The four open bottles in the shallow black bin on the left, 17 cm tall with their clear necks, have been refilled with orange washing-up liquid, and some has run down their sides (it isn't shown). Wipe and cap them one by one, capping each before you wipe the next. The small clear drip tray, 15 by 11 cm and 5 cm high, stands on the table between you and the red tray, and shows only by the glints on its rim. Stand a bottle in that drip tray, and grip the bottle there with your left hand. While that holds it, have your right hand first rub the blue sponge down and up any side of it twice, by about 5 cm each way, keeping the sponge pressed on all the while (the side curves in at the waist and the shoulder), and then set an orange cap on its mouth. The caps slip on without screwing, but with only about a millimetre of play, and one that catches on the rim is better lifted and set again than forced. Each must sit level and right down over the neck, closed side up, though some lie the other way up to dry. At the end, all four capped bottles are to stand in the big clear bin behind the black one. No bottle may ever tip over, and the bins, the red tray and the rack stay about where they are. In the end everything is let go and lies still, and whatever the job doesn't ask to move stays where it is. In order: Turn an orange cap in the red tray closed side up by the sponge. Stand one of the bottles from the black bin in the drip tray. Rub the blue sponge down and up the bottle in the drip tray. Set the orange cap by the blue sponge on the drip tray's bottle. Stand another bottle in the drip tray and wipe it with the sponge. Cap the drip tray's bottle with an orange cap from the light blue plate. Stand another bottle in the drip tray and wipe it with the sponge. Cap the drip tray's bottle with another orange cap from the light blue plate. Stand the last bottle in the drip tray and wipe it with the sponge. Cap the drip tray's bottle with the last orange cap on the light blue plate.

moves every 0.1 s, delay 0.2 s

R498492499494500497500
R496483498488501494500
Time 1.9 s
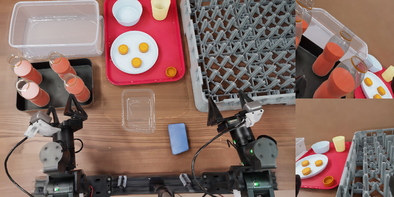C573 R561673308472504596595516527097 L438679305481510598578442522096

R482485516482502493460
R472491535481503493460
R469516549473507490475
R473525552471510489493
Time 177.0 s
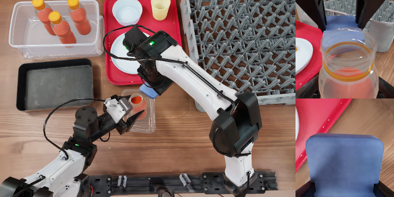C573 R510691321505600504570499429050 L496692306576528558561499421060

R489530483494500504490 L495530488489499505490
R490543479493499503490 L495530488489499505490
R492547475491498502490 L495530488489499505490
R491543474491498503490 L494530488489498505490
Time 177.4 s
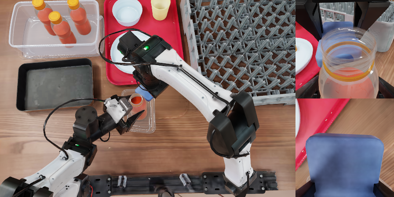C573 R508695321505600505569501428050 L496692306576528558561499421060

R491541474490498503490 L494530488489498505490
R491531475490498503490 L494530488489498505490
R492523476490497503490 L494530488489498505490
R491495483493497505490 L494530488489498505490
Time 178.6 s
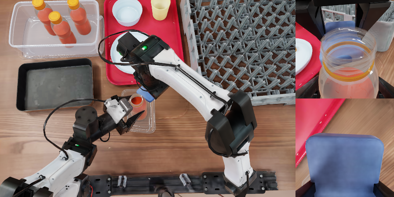C573 R509692320508600504568497427050 L496692306577528558560500420060

R493526486495497507490 L494530489488498505490
R494541482493497505490 L494530489489498505490
R494547476490497503490 L494530489489498505490
R493543475490497503490 L494530489488498505490
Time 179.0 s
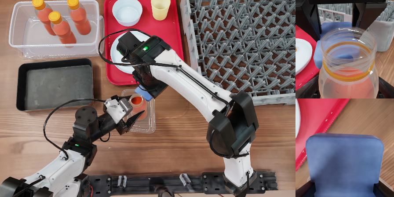C573 R508695321505600506569501427050 L496692306577528558560500420060

R492541473490498503490 L494530489488498505490
R491531475490498503490 L494530489489498505490
R492522476490498503490 L494530489488498505490
R491494484493497505490 L494530489488498505490
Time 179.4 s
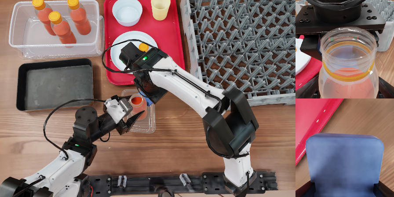C573 R508706319505600505569500427050 L496692306577528558560500420060

R490472490494497506490 L494530489489498505490
R489460492495497507490 L494530489489498505490
R487454494496497509490 L494530489488497505490
R484458492496497510490 L494530489488497505490
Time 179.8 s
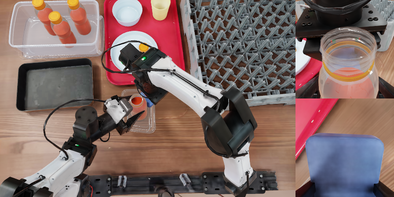C573 R509704319508600504569497427050 L496692306577528558560500420060

R483461490496497510490 L494530490488497505490
R484473490496497510490 L493530490488497505490
R485483489495497509490 L493530490488497505490
R502493497497497505490 L494530490488497505490
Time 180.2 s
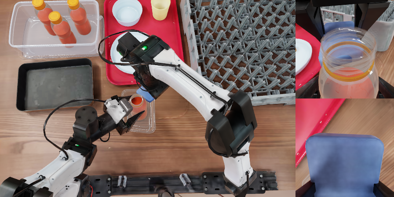C573 R509692320508600504568497427050 L496692306577528558560500420060

R517499507500497501490 L494530490488497505490
R531504505501493499490 L494530489488497505490
R543506500502488498490 L494530490488497505490
R539504476502476500490 L493530490488497505490
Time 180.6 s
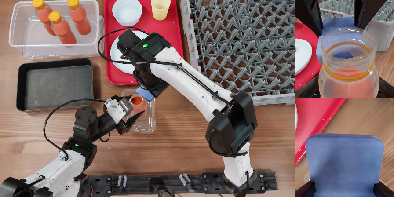C573 R510692320507600502570497428050 L496692306577528558560500420060

R529502454502466502490 L493530490488497505490
R525504441501460502490 L494530490488497505490
R522508438501458502490 L494530490488497505490
R519508447501462502490 L494530490488497505490
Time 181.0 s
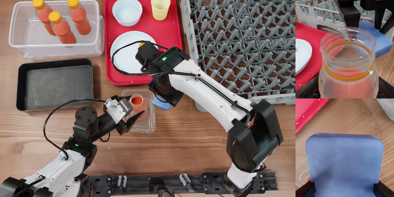C573 R522696312507600504583496444050 L496692306577528558560500420060

R516505456501467502490 L493530490488497505490
R509502471502476502490 L493530490488497505490
R504500480501483502490 L494530490488497505490
R501500490501490502490 L494530489488497505490
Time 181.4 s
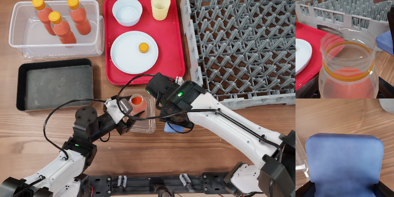C573 R528698295504600507597497477050 L496692306577528558560500420060

R502501494501494502490 L494530489488497505490
R502501496501496502490 L493530490488497505490
R502500496500497502490 L493530490488497505490
R501500497500497502490 L494530490488497505490
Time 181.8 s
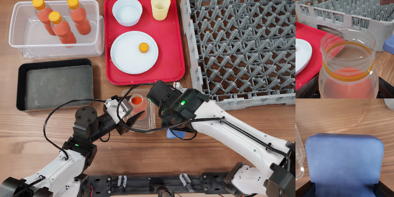C573 R528698292503600508599498486050 L496692306577528558560500420060

R501500497501498502490 L494530489488497505490
R501500497501498502490 L494530490488497505490
R501500497500498502490 L493530490488497505490
R502500497 L493530490488497505490
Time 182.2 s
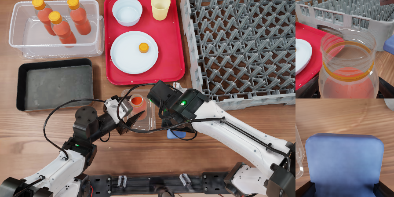C573 R528698292503600508599498487050 L496692306577528558560500420060

R502500497501498502490 L494530490488497505490
R501500497 L494530489488497505490
R502500497 L494530490488497505490
R502500497 L493530490488497505490
R502500497 L493530490488497505490
R502500497 L494530490488497505490
R502500497 L494530489488497505490
R501499498 L494530490488497505490
L493530490488497505490
L493530490488497505490
L494530489488497505490
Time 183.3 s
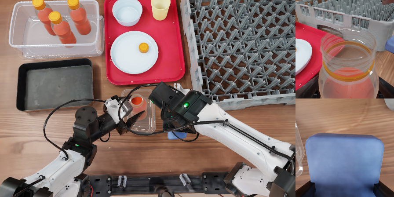C573 R528698292502600509599499488050 L496692306577528558560500420060

L494530489488497505490
R503511486499492501490 L494530490488497505490
R506521473499485501490 L493530490488497505490
R509538470498484499490 L493530490488497505490
R507549475497486499490 L494530490488497505490
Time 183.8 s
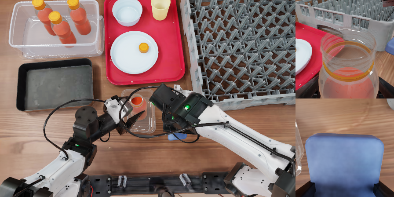C573 R529700290501599510600500493050 L496692306577528558560500420060

R506549484496492498490 L494530489488497505490
R506544489496495497490 L494530490488497505490
R504533493496498497490 L493530490488497505490
R504525493496499497490 L493530490488497505490
